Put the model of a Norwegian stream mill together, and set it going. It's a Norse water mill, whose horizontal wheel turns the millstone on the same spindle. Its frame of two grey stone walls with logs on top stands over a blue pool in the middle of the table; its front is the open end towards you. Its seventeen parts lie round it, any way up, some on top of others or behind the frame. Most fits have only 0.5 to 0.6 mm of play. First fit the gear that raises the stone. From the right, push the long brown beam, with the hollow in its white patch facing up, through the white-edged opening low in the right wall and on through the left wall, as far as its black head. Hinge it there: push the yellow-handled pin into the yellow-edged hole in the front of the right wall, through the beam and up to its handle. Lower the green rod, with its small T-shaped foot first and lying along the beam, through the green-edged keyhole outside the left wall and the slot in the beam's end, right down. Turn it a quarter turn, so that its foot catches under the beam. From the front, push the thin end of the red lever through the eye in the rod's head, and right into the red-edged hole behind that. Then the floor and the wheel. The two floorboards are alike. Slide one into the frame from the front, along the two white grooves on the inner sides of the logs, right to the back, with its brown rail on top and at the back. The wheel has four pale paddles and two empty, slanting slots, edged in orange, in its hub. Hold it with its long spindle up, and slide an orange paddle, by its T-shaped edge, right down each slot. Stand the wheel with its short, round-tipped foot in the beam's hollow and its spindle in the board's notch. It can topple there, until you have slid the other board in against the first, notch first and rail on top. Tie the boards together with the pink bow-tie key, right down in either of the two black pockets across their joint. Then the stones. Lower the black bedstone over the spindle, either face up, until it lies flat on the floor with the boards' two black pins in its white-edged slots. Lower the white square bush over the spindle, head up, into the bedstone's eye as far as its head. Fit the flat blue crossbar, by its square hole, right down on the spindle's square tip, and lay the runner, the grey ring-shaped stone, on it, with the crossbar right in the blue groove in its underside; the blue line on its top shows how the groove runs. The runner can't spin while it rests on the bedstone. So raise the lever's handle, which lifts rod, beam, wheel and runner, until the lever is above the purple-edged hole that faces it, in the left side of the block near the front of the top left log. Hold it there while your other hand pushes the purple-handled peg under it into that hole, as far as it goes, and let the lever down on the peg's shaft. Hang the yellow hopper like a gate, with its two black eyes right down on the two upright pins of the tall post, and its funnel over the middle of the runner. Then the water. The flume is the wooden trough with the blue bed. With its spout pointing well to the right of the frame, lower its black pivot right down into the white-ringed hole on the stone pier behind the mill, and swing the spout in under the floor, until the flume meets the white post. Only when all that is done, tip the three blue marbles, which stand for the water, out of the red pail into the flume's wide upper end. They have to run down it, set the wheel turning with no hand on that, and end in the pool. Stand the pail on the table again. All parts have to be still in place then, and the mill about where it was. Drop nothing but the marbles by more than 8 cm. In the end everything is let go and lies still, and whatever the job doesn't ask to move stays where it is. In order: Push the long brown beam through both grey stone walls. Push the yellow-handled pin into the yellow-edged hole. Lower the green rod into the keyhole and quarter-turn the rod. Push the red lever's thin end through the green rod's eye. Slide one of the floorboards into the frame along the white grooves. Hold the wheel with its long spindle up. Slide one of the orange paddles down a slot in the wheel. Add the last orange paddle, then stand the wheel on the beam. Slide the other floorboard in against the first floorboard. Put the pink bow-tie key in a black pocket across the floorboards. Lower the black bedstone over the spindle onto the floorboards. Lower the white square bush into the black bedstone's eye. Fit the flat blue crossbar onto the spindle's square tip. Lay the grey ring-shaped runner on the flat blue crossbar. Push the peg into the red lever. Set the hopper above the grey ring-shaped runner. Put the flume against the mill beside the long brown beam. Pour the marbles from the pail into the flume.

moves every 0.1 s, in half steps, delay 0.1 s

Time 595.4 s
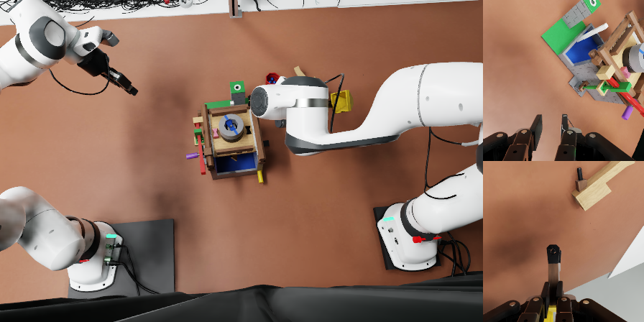C569 R566729383566566536491460591012e615625313 L411727393551584484567449446027e366623293

R488492486501514498490
R493494490498512496490
R497496490496510495490
R497498490496510495490
